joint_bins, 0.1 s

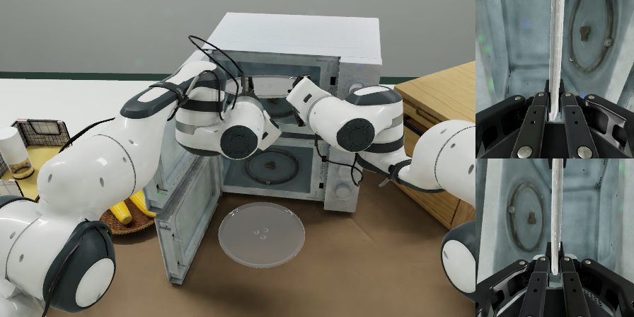R joints 11 15 8 -90 -95 180 8, 727 -29 409, 90 35 -25, 26 3 96, 10. L joints -60 8 33 -99 85 157 -8, 716 83 412, 97 2 -25, -25 -4 -97, 10. Camera -266 -16 967, 78 11 -61, 11 -99 -4

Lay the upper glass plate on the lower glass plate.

129 128 126 128 129 128 128 0 128 128 128 128 128 128 128 1
